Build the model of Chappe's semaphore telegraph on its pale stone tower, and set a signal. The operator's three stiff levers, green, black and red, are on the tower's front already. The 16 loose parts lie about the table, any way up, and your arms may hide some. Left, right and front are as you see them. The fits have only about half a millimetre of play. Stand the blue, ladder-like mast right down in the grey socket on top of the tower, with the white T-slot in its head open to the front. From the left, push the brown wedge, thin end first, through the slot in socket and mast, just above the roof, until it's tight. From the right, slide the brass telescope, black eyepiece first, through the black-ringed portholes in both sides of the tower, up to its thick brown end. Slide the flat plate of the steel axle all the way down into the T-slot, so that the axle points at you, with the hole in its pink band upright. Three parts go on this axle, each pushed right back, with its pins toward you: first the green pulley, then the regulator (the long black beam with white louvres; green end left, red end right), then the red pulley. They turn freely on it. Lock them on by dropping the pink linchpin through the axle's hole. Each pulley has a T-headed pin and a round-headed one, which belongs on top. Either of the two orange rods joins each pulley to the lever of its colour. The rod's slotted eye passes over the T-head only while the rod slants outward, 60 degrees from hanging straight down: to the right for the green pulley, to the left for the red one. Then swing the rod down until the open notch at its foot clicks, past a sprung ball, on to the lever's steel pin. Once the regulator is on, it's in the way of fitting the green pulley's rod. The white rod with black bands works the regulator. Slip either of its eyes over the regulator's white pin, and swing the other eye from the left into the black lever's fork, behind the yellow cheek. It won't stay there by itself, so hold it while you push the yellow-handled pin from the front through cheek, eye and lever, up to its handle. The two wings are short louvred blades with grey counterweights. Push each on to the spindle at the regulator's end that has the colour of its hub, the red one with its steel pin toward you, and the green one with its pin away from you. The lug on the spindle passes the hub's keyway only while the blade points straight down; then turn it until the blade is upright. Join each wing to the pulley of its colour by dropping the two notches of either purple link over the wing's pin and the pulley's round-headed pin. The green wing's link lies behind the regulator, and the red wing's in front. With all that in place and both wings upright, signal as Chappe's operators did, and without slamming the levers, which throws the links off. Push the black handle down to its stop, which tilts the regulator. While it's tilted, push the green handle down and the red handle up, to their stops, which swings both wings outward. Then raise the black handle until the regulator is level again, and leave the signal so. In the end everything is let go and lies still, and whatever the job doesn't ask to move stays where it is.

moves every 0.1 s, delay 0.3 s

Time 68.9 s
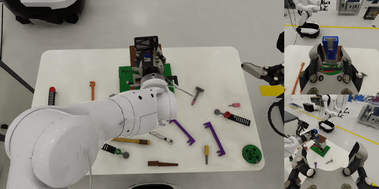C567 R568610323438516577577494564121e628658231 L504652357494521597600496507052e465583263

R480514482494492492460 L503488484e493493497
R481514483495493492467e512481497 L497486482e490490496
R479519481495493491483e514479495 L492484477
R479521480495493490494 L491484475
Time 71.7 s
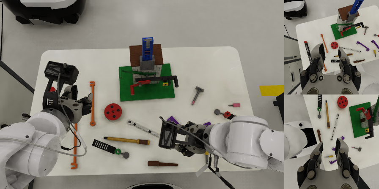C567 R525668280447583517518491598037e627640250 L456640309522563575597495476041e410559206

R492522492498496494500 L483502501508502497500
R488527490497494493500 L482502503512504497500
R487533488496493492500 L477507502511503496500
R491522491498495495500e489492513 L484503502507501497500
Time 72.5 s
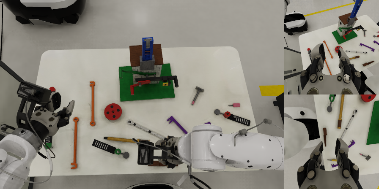C567 R517688271461592503502497600037e615641261 L443645306535541584593496463041e399568199

R494524494498498497500e489495509 L488509507508501496500
R493526494e492495507 L490507509511503495500
R495526494 L488512508510502495500
R495518496 L490507507508501497500
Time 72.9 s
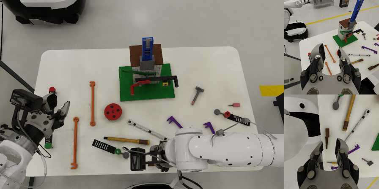C567 R513699268469595498494500600037e608642265 L438649308540527587591496459041e394576202

R497516497 L492507507508501497500
R497514498e495499503 L493505509510502496500
R498513497e495498504 L493507508510502496500
R499507499 L494502506507501498500
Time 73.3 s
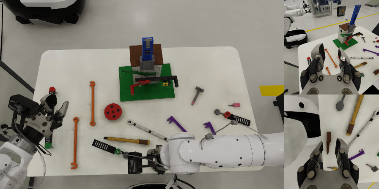C567 R511707267470595498494500600037e605642266 L435654309544514588590496456041e388588205

R499503501 L495501506503500499500
R499500501 L497500507
L497503506
L496502506502500499500
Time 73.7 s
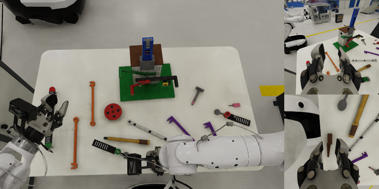C567 R511711266470595497494501600037e604642266 L434657311547505588588497453041e384599204

L496502506
Re498494504 L496501506
Re498494504 L497498504
L497496503
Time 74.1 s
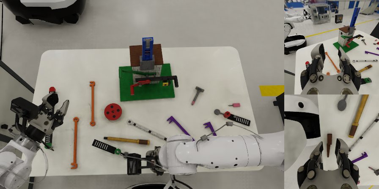C567 R511711266470595497494501600037e604642267 L433659313547504588588496453041e383604204

L497496502
L497496502
L497496502
L499497502
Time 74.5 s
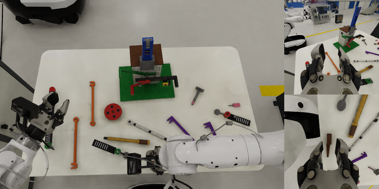C567 R511711266470595498494500600037e604640267 L433660313547504588588496453041e383607203

L499498501
hold
hold
hold
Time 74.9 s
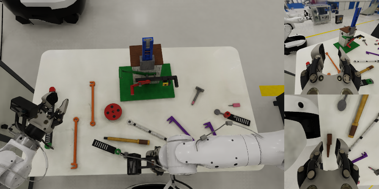C567 R511711266470595498494501600037e604640267 L432660314547503588588497453041e383607203

hold
R498508500
R497516500
R498523500
R499524499
R500519499
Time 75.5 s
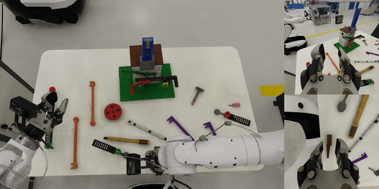C567 R510713266470595498494500600037e603641267 L432660314547503588588497453041e383607203

R500514500
R500508500500501499463
R501504500500500499463
R501502500500500500477
